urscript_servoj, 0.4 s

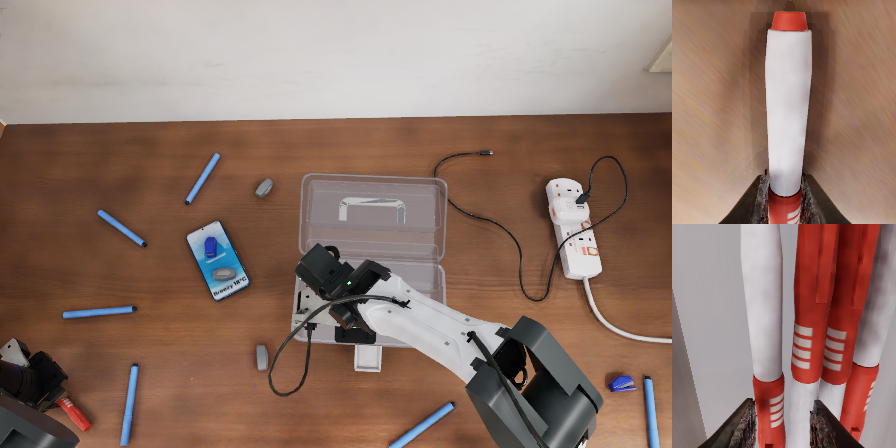R joints 46 117 81 -47 9 -41, 298 25 36, 19 -2 -98, 98 -6 19, 25. L joints 59 111 69 -49 -1 10, 166 536 18, -1 -1 -100, 77 -64 0, 14. Camera 58 47 878, 45 1 -89, 0 -100 -2
servoj([0.7966, 2.0423, 1.4106, -0.8220, 0.1568, -0.7091]) # right
rq_move(186) # right
servoj([1.0274, 1.9434, 1.1976, -0.8483, -0.0183, 0.1669]) # left
rq_move(214) # left

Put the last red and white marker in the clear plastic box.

servoj([0.7926, 1.8972, 1.4946, -1.0601, 0.1516, -0.6967]) # right
rq_move(193) # right
servoj([0.9049, 1.7209, 1.1490, -1.0122, -0.0075, 0.2960]) # left
rq_move(255) # left
